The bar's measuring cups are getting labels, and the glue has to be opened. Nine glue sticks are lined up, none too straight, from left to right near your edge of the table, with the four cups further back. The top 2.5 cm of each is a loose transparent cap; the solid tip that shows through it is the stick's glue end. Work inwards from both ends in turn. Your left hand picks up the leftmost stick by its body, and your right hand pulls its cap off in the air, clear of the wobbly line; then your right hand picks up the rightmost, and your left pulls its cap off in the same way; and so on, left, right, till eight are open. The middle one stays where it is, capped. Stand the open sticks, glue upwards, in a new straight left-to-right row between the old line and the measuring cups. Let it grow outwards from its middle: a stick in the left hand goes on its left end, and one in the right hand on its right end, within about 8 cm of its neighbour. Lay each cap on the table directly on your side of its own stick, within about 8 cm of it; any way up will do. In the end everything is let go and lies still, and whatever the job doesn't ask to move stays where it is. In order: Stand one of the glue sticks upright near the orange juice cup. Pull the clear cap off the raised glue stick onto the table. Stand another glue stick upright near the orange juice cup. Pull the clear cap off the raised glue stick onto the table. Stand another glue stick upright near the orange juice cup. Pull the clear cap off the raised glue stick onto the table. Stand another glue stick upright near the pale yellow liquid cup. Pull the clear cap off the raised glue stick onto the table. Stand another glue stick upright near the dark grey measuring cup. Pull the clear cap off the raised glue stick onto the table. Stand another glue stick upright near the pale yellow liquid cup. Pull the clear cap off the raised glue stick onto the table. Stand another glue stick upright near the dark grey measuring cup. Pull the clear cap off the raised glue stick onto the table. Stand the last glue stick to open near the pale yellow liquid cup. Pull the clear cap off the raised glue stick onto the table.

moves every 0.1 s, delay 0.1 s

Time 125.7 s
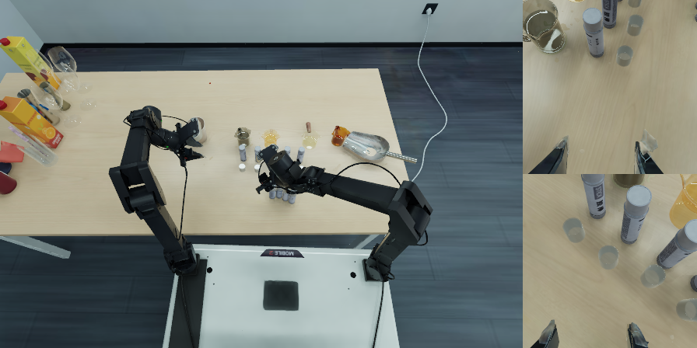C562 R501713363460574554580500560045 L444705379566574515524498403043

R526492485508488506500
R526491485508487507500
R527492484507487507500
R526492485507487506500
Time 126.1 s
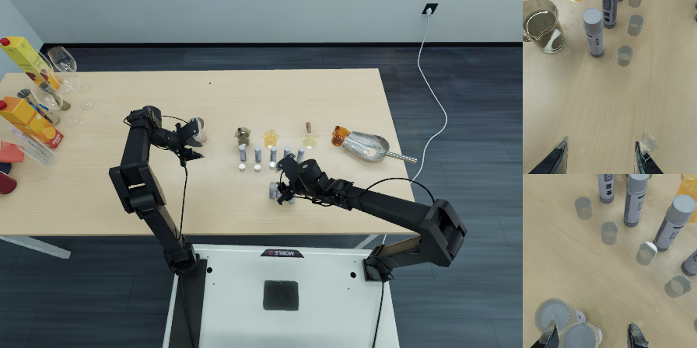C562 R514712355445567551569501572045 L444705379566574515524498403043

R525493484507487506500
R527494483507486507500
R526494483506487507500
R523504484506487506500
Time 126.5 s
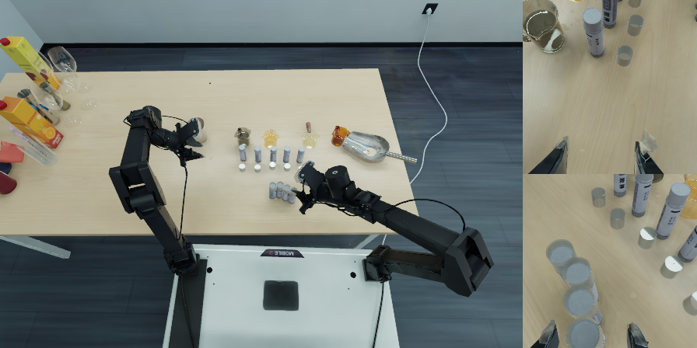C562 R526711348433559546558502582045 L444705379566574515524498403043

R521514484505487505500
R518518486504489505500
R507514494505492504500
R499512499505495503500
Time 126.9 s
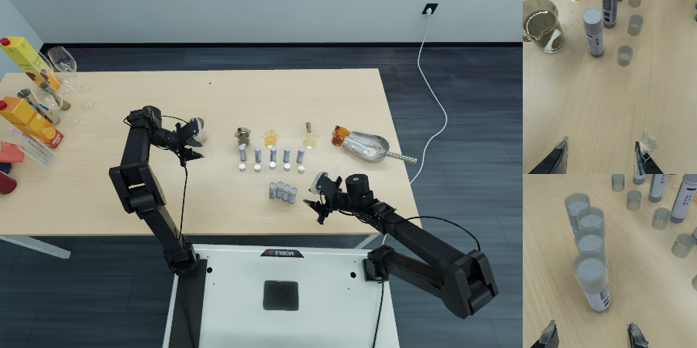C562 R534717342425554538547503588045 L444705379566574515524498403043

R496511502504497502500
R497509503503499501500
R498507503503499501500
R498506503
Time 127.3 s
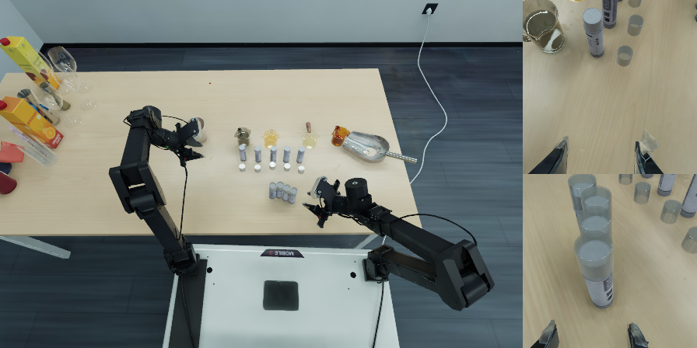C562 R534722342423552537544502590045 L444705379566574515524498403043

R498505503
R497504503
R497505502
R498504502
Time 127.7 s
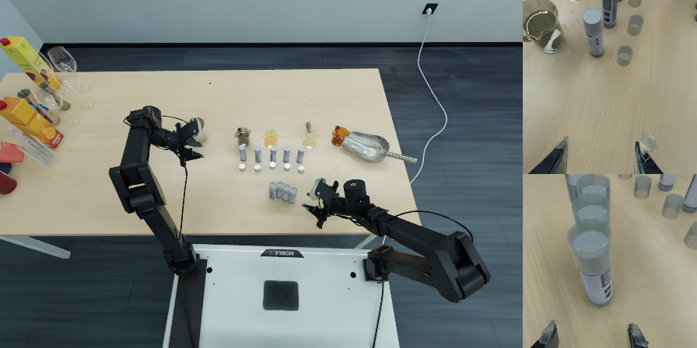C562 R533725342423552537544502590045 L444705379566574515524498403043

R499501503
R499498503
R499498502
R499498502
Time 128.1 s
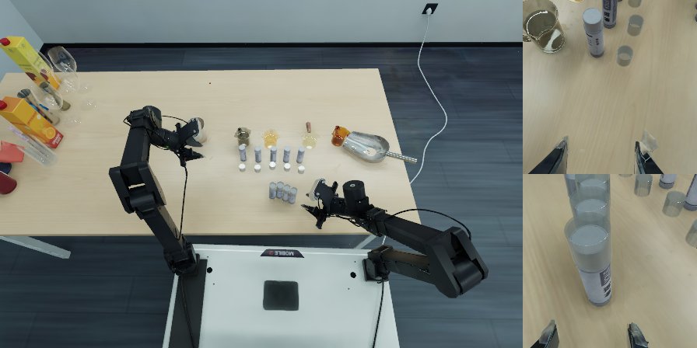C562 R533726342423551537544501590045 L444705379566574515524498403043

R499498502
R500498502
R500498502
R499499502
R499498501
R499498501
R500498502
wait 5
R490502505 L514499500500502501500
R481506509 L529499500499503501500
R479504512 L539497500500504502500
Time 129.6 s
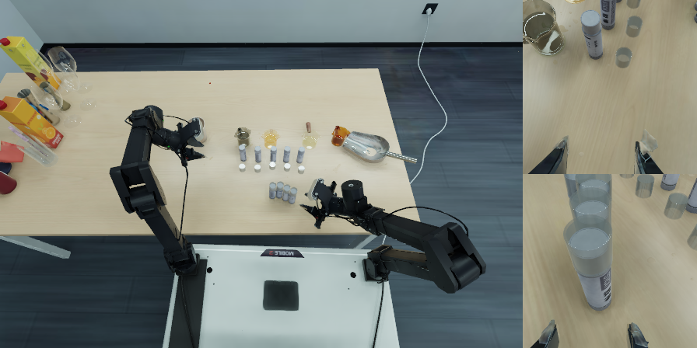C562 R531727343422552536543501590045 L447705379566574514522498402043

R483501513 L539497500500503502500
R485501512 L537497501500503502500
R491501509 L523498501
R494500507 L524498501500501502500
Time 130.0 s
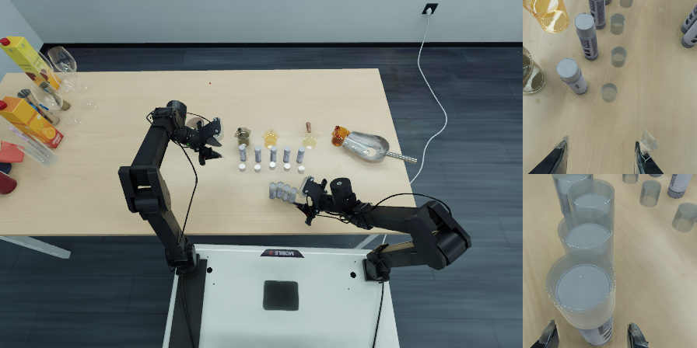C562 R525729346422551536543500590045 L461704379565575509516498401043

R494500506 L529497502500501503500
R492501506 L539495502501503502500
R495500505 L525496502
R498499504500502500460 L524497503500501502500
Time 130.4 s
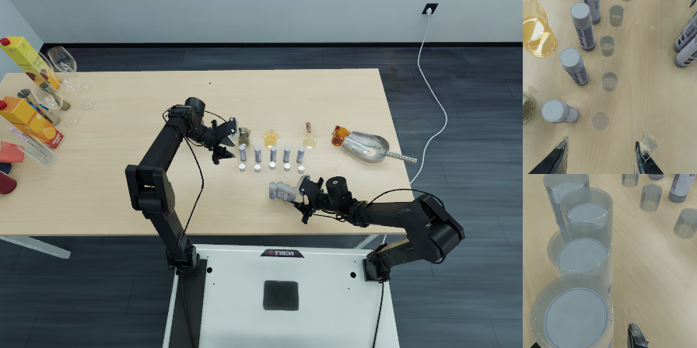C562 R523730348422551537543500590045 L472703378563577506512498401043

R500499503500502500460 L530498503500502503500
R500499502500501500469 L539498501500504502500
R501500502500501500478 L526499501
R501500502500501500478 L524499503500501502500
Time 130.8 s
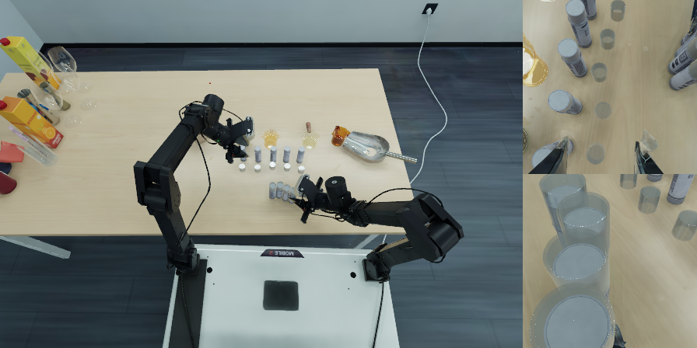C562 R522730348422551537543500590023 L485702378562579503507498400043

R500500501500501500478 L530498504501501502500
L539497501501503502500
L526498502
R506492502 L525499503500501502500
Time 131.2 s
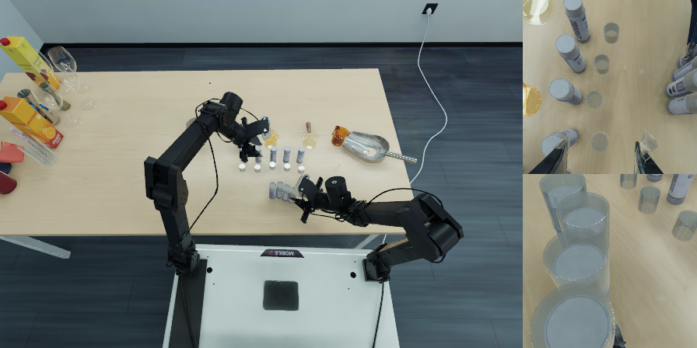C562 R522730348422551537543500590023 L495702378560580501504498400043

R512483502 L530499504500502502500
R515478501 L539499501500504502500
R515477508499497500490 L534500499
R516477515499495500490 L528501501500501502500
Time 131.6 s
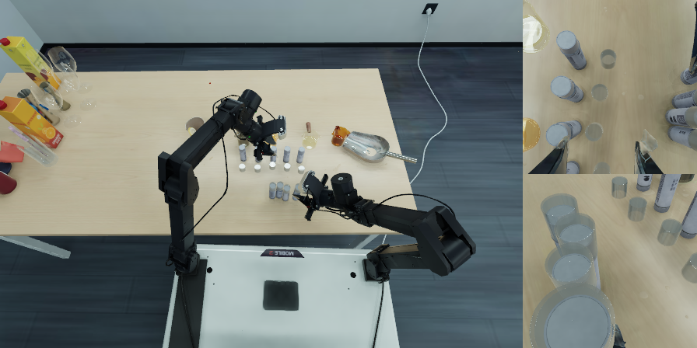C562 R526723350423550539545500589023 L508701378558581498499498400043

R516475519499494500490 L525501502
R508484523499492500490 L520502501
R501493529499490499490 L515503501
R498499531499490499490 L512502503
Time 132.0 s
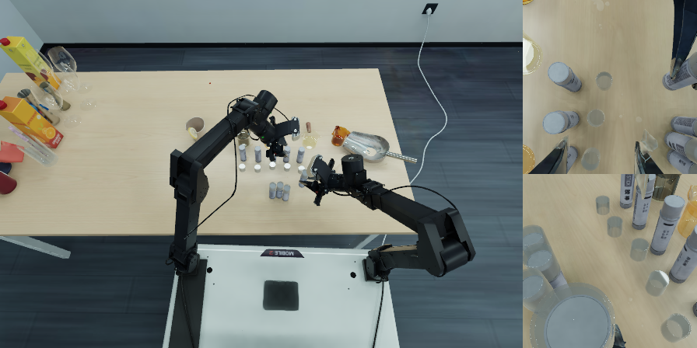C562 R530715358421550535540501591023 L517702378557582496497498400043

R498497521500492500490 L509501503
R496498516500492501490 L505500502
R494498515500492501490 L502499503
R495498516500493501490 L501499503
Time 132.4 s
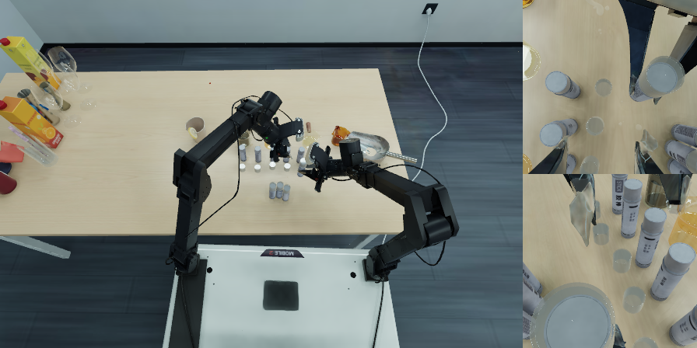C562 R529715369418551526531501595023 L519703378557582496498497400043

R496498512500494501490 L501499503
R496498509499494501490 L501499503
R498498503499496501490 L501499503
R498498502499497501490 L501499503
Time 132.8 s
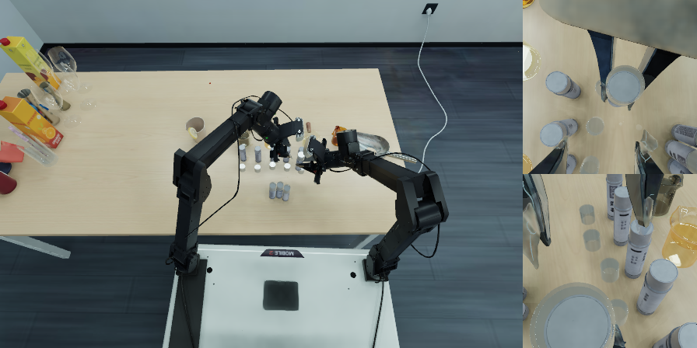C562 R528715375416551521525500597023 L519703378557582497498497400043

R497498503499497501490 L501499503
R497498505499496501490 L501499502
R497498505499496501490
R497498504499496501490
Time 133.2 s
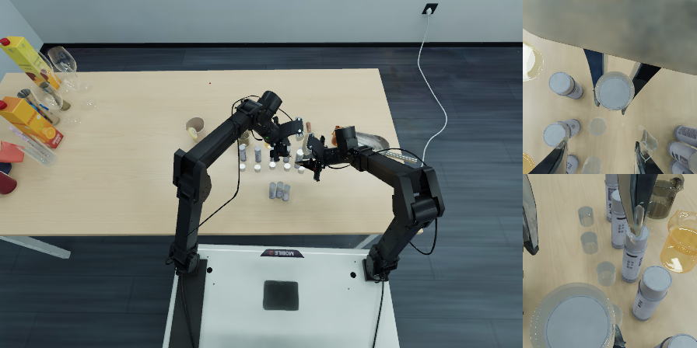C562 R527715377416551519523501597023 L520703378557582497498498400043

R497498502499497501490
R499498499
R499497498
R499497498
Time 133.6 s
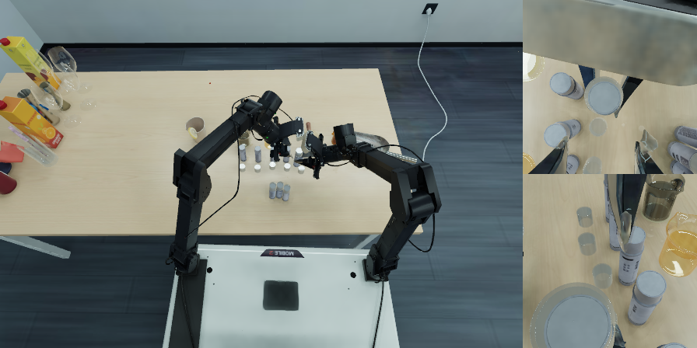C562 R527716378416551517520501598023 L520703378557582498499498400043

R499497498
R500498498
R499498498
R500498498
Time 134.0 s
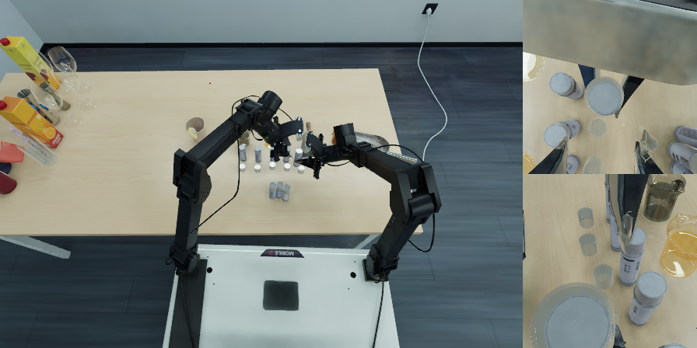C562 R527715378415551516520501598023 L520703378557582498499498400043

R500498498
R500498498
R500498499
R500498499
R500498499
hold
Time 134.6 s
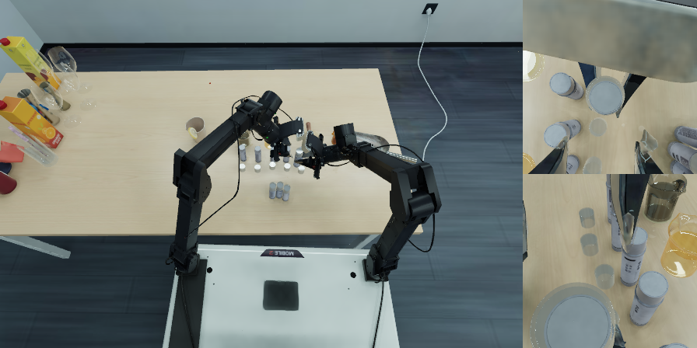C562 R527715378415551516519502598023 L520703378557582498499498400043

hold
hold
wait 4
L508502500
L516504500
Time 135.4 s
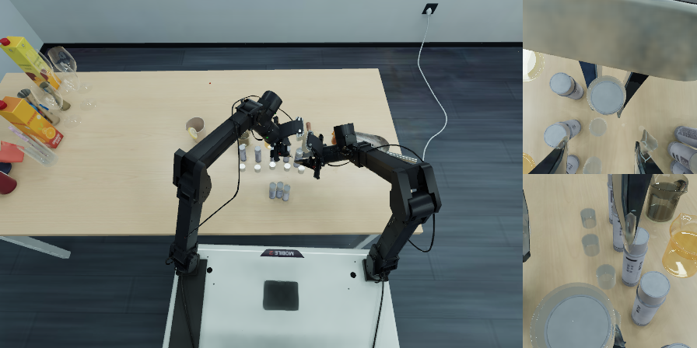C562 R527715378415550516519502598023 L520703378557582498499498400043

L520506499
L519507499
L514505500
L511504500
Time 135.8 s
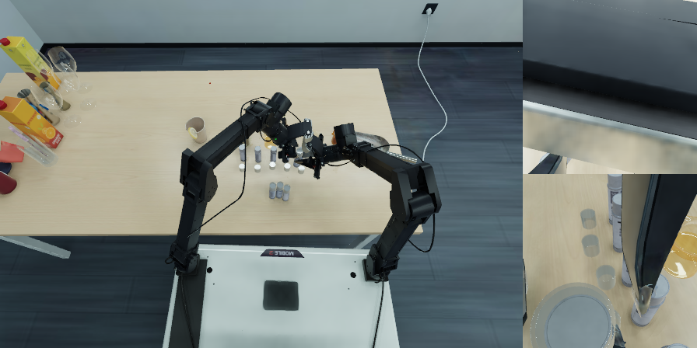C562 R527715378415550516519502598023 L526704378557582498498499400043

L505503501500500500460
L502502501500500500460
L500501501500500500470
L500501501500500500476
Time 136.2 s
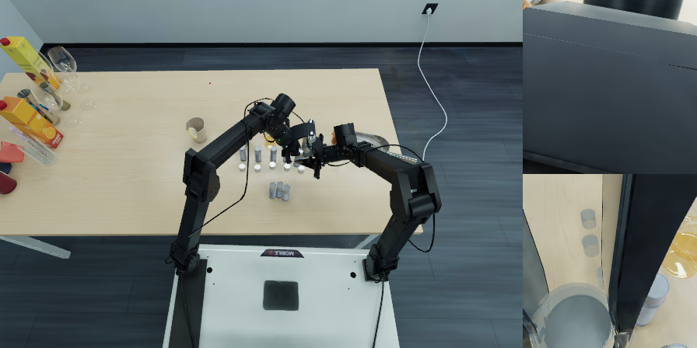C562 R527715378415550516519502598023 L529705378557582498498499400025

L500501501500500500476
L500501501500500500476
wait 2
L500493500
L500485500
L499480500
L499481499
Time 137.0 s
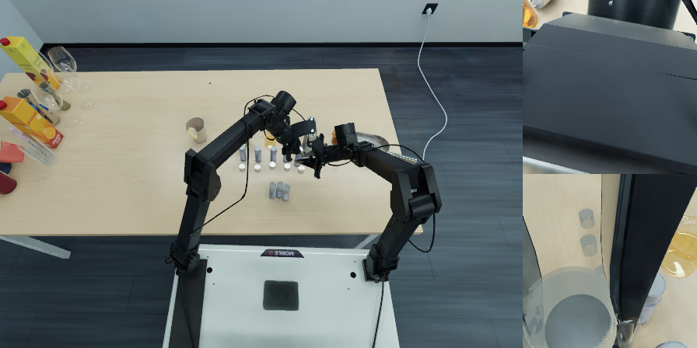C562 R527715378415550516520502598023 L529701378558582498498499400025

L498490498
L498498497
L498502497
L499502498
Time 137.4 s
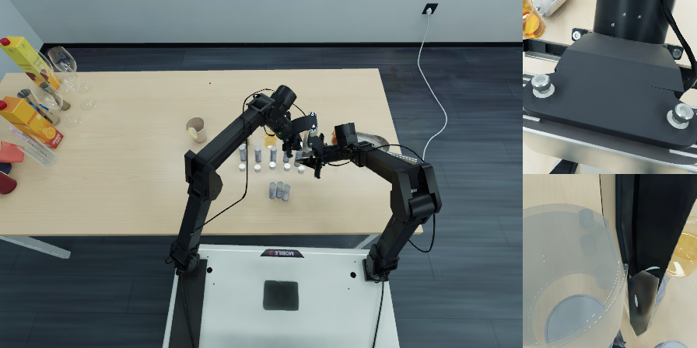C562 R527715378415550516520502598023 L529697379558582499498500400025

L499501498
L499501498
L499501498
L499501498
L499501498
L499501498
L499501498
L499501498
L499501498
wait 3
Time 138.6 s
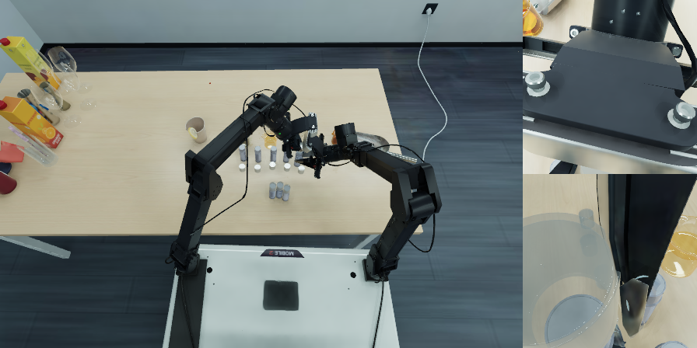C562 R527715378415550516520502598023 L529698378557582498498499400025

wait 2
R510501502500504500490 L489500500500496500490
R520501503500509500490 L478502500500492500490
R531501509501514500490 L480501503501487500490
R537501514502518499490 L487500506502484499490
R529502513501514499490 L495500504502488499490
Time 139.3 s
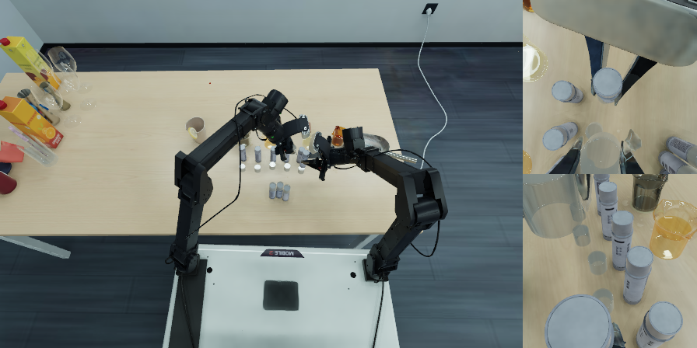C562 R532715378416550522527502596023 L523700377556583501507497400025

R523504520501513499490 L499500503502487498490
R523508529501514499490 L501501503502484498490
R518508525501511499490 L502500503502487499490
R514515522500509499490 L502500505502486499490
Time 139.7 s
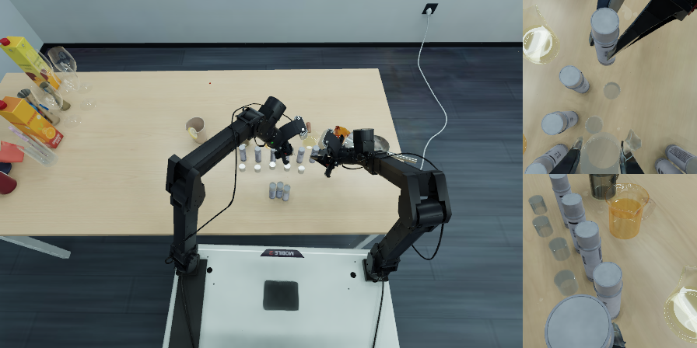C562 R543717384422550537544501590023 L521702377554583513526498403025

R510521522501508499490 L501502504501483499490
R508525518501506499490 L501503503501480499490
R506523512501505499490 L501502504502479498490
R505518508501503499490 L501502505502479498490
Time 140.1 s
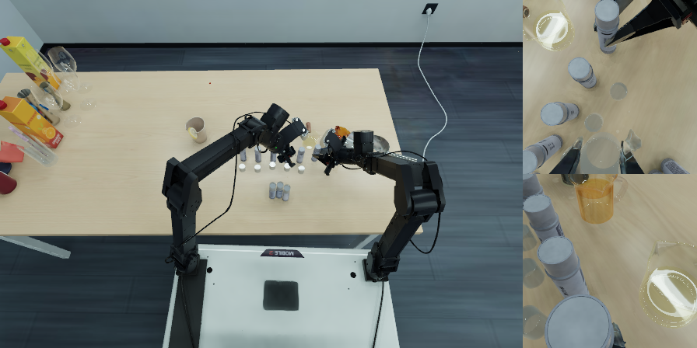C562 R546725390424550542549502587023 L521704377550584524545499411025

R504514506 L501502505502479499490
R503508505 L501503504502478499490
R503504504 L500503504502478499490
R503502504501502499522 L499502504502479498490
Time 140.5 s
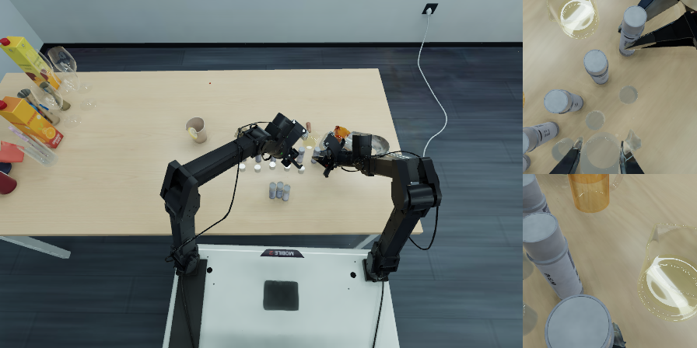C562 R546729390425550542550502587023 L521706377543584535563500423025

R503502504501502499522 L499501505502480498490
R507491501500502499519 L499501504502483499490
R511480498 L500501504502486499490
R518471495499500498500 L512507503501489499490
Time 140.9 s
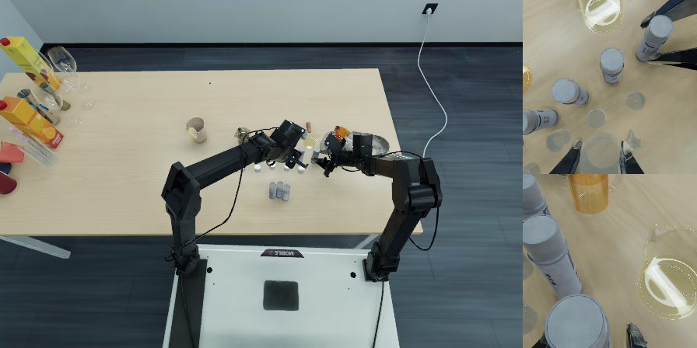C562 R547727390425550543551502586044 L521708376533583545580500440025

R522470492499498497500 L524512503501490500490
R522475490498498496500 L529513502501492500490
R524482487496496494500 L529512503502491499490
R528487486495493492500 L530513504502490499490
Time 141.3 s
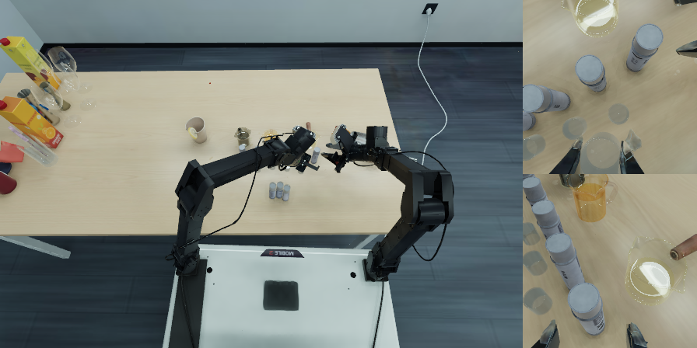C562 R553716388426552542550501587044 L528712376529583547585500448025

R532489484495492491500 L533515503501490500490
R520495487496494494500 L522510502501493500490
R521495486495493493500 L518513504501493501490
R527492486495492491500 L521516507502492500490
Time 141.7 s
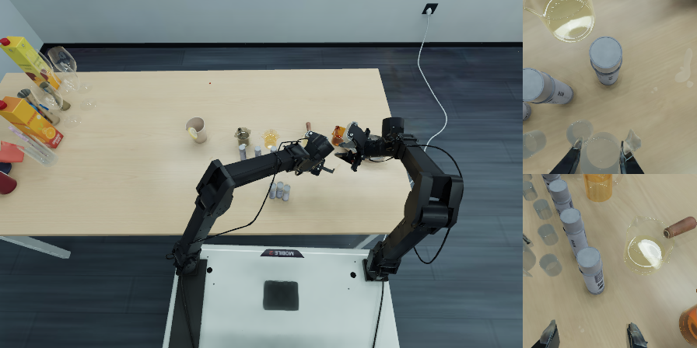C562 R564710384428560533542500591044 L541718376524583550590500457025

R530492486496493491500 L522519505502493500490
R529495483495493490500 L514525505501496501490
R529495483494492490500 L508527511501497500490
R526495486495493491500 L503527513502497500490
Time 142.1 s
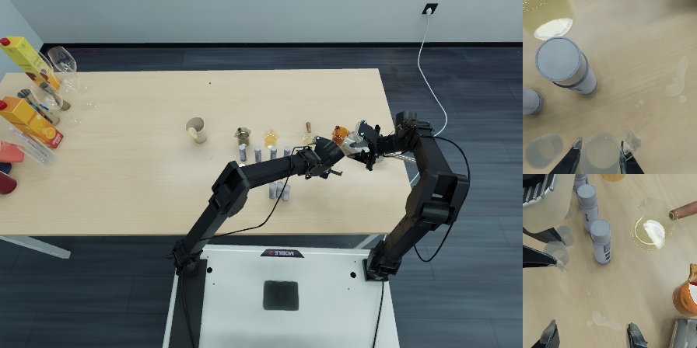C562 R573705380431568525534500594044 L547727376521583551592500462025

R520498487496494493500 L502524511
R511501491497497495500 L501517508
R506503495497499497500 L501513507
R503504497498500498500 L500506506
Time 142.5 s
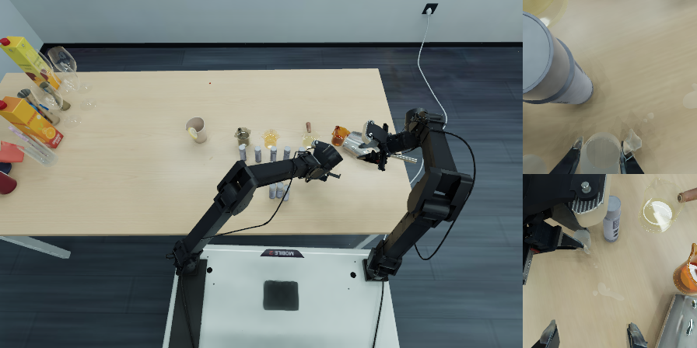C562 R579703377434573519528500596044 L548736379520583552593500463025

R503503498 L500502505
R503503498 L499500504502500500514
R503503498 L499500504502500500513
R503503498 L499500503501500500511
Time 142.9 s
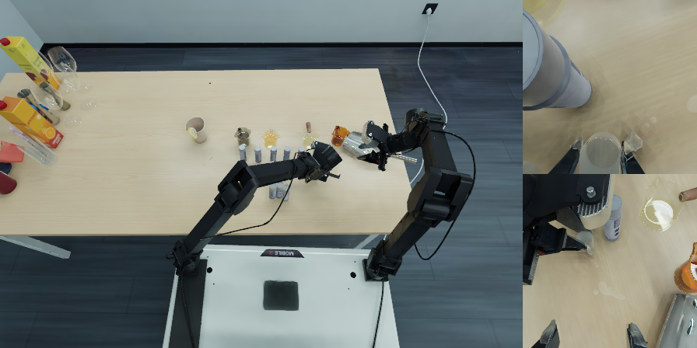C562 R579703376434573519528500596044 L548737379521583552593500463026

R503503498 L500498504
R503503498 L500498503
R503503498 L500498503
R502503499 L500498503
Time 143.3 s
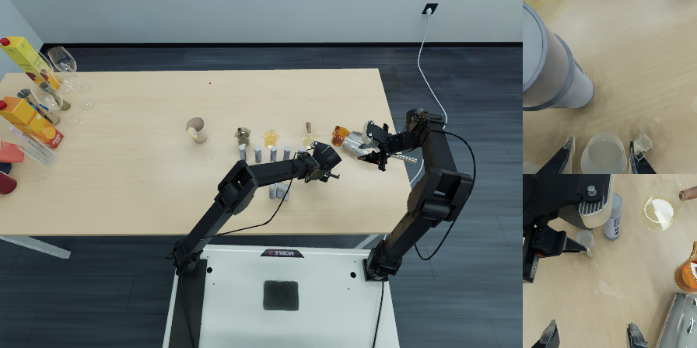C562 R579703376434573519528500596044 L548737379520583552593500464036

R501502499 L500484501
L500470499
L500458497
L499454495502501499500
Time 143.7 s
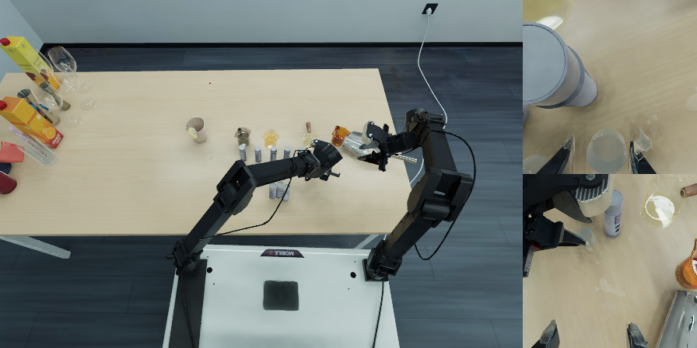C562 R579704376435574519528500596044 L548732379520583552593500463036

L497457493
L497472496
L487478493504505500500
L476479488506511499500
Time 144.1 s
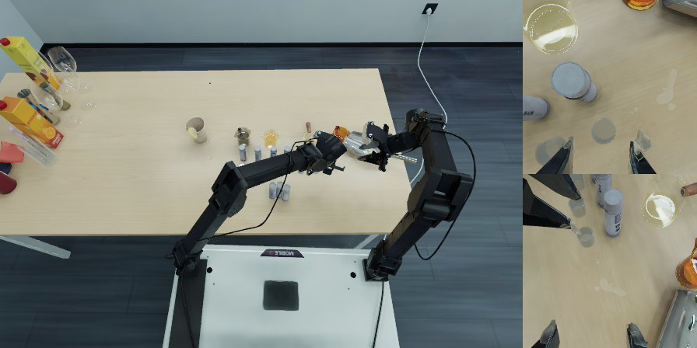C562 R579704376435574518528501596044 L547719376522583552592500461036

L480477491506511498500
L481481493507514495508
L475493489507517495508
L481495492506513496505
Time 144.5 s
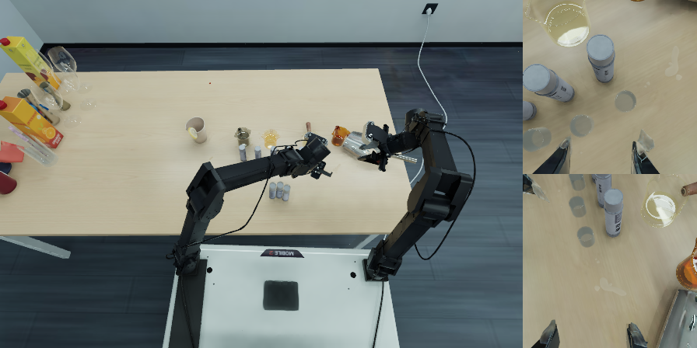C562 R579704376435574518528501596044 L537714371532579552585500448042

L484490494507514495500
L478492489507517494500
L482494492506513496500
L483492493507514494500
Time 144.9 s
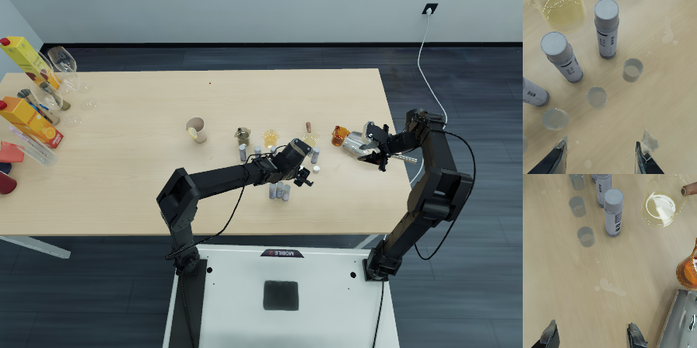C562 R579704376435574518528501596044 L527713367544575550575500434044

L478494488507517493500
L482494491505513495500
L483493492506514495500
L478494487505518493500
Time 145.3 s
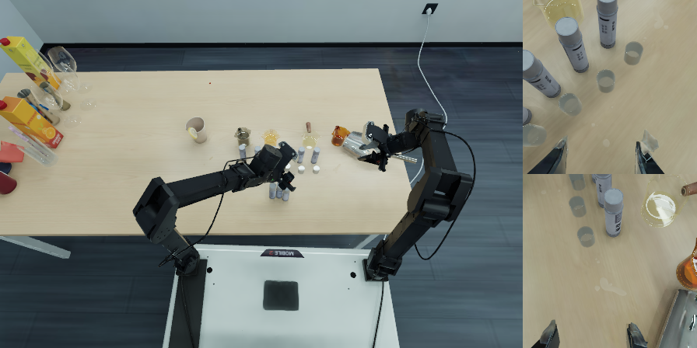C562 R579704376435574518528501596044 L518712364554570547565500424044

L481495491504514495500
L482494490505515494500
L477495485505518493500
L481496489504514494500
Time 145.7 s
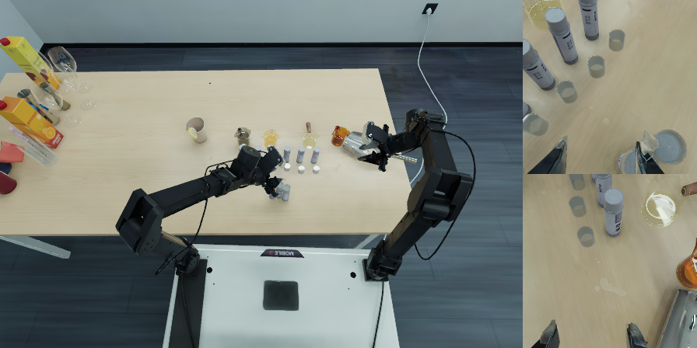C562 R579704376435574518528501596044 L511712360566564538551498414044

L482495488504515494500
L476496484504518493500
L480497487503514495500
L485508485502515495500
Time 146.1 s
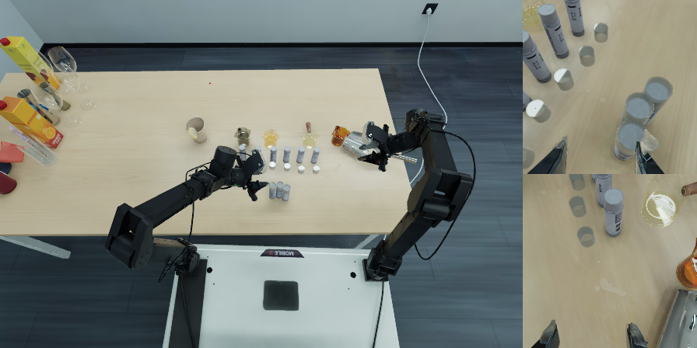C562 R579704376435574518528501596044 L499710356578557527534498406044

L484516485502516494500
L485515488501513494500
L496515492502509496500
L502516496502506497500
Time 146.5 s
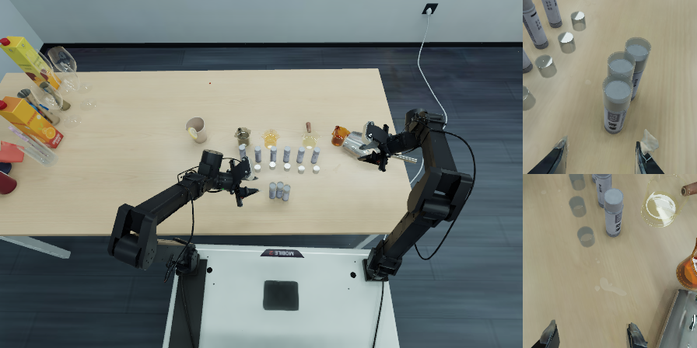C562 R579704376435574518528501596044 L493715352583553517521498402044

L503517498501504498500
L503512500501503498500
L503509500501502498500
L503505499
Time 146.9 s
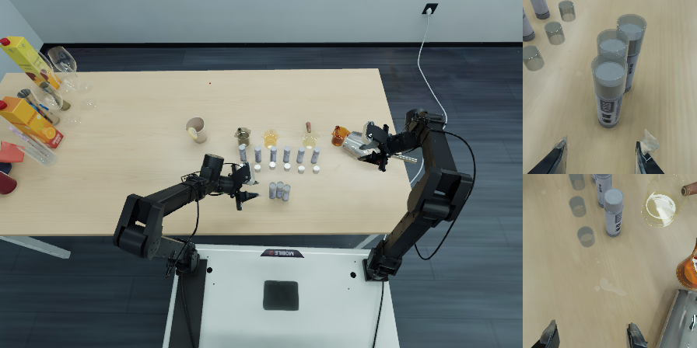C562 R579704376435574518528501596044 L493722351585552513517498401044

L503504499
L503505500
L503507499
L503506499
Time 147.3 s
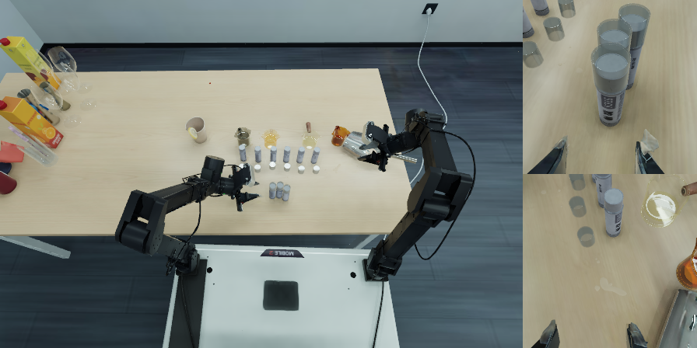C562 R579704376435574518528501596044 L494724351585551514516499401044

L503506499
L503504499
L503502499
L502499499
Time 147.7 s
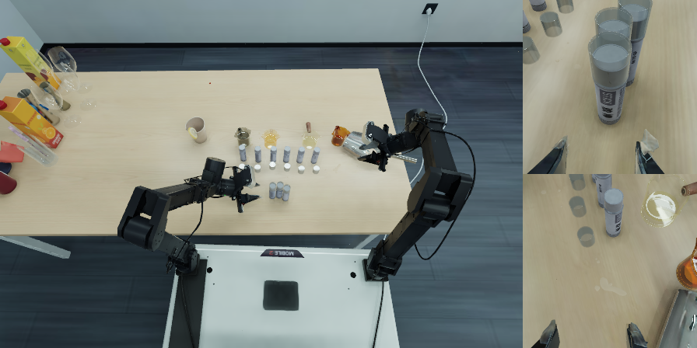C562 R579704376435574518528501596044 L494726351585551513516499401044

L502499499
L502500499
L502500499
L501499499
L501499499
L501499499
L501499499
L501500499
L501499499
L501499499
L502499499
L502499499
L501499499
L501499499
hold
L501499499
L501499499
L501499499
L501500499
